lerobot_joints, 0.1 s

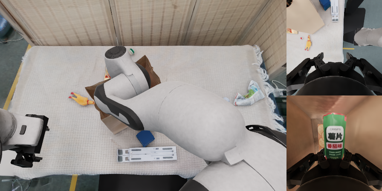R joints 19 26 14 -109 -7 124 49, 491 61 106, -17 -8 -98, -83 -53 19, 62. L joints 6 -48 7 -158 5 108 53, 280 320 291, -4 -1 -100, -100 -2 4, 85. Camera 216 -14 871, 39 2 -92, 4 -100 -1
{"right_j1.pos": 18.6, "right_j2.pos": 26.5, "right_j3.pos": 14.4, "right_j4.pos": -108.9, "right_j5.pos": -6.6, "right_j6.pos": 123.6, "right_j7.pos": 48.9, "right_grip.pos": 73, "left_j1.pos": 6.1, "left_j2.pos": -47.9, "left_j3.pos": 7.1, "left_j4.pos": -158.4, "left_j5.pos": 5.1, "left_j6.pos": 108.3, "left_j7.pos": 52.9, "left_grip.pos": 100}

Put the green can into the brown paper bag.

{"right_j1.pos": 19.5, "right_j2.pos": 29.7, "right_j3.pos": 13.8, "right_j4.pos": -107.8, "right_j5.pos": -8.1, "right_j6.pos": 126.2, "right_j7.pos": 50.7, "right_grip.pos": 26, "left_j1.pos": 6.1, "left_j2.pos": -47.9, "left_j3.pos": 7.1, "left_j4.pos": -158.4, "left_j5.pos": 5.1, "left_j6.pos": 108.3, "left_j7.pos": 52.9, "left_grip.pos": 100}
